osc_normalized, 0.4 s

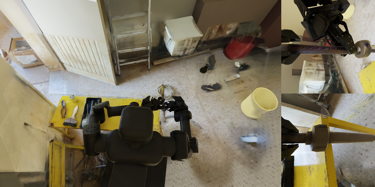R 463 -214 93, 29 74 -61, -95 31 -7, 22. L 449 -192 238, 67 -65 -37, 66 74 -10, 20. Camera -172 -31 1370, 51 2 -86, 6 -100 1

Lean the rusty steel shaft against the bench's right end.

[-0.112, -0.050, -0.316, 0.033, -0.006, -0.024, 1.00, -0.119, -0.079, -0.313, 0.028, -0.011, -0.018, 1.00]
